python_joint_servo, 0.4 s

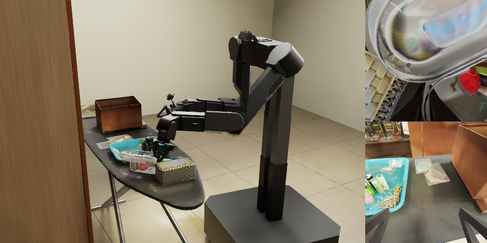R joints 3 5 -2 -104 -6 -1 32, 449 -239 107, 93 -2 -36, -3 -100 -2, 99. L joints 45 -4 -39 54 28 59 -66, 593 166 59, 35 21 -91, 50 -86 -1, 8. Camera 1033 1686 823, -32 -88 -34, -94 34 0
right.servo_j([0.057, 0.080, -0.038, -1.818, -0.098, -0.015, 0.556])
right.gripper.move(0.099)
left.servo_j([0.783, -0.069, -0.688, 0.945, 0.496, 1.023, -1.156])
left.gripper.move(0.008)

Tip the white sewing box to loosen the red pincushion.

left.servo_j([0.783, -0.064, -0.687, 0.945, 0.496, 1.023, -1.155])
left.gripper.move(0.004)
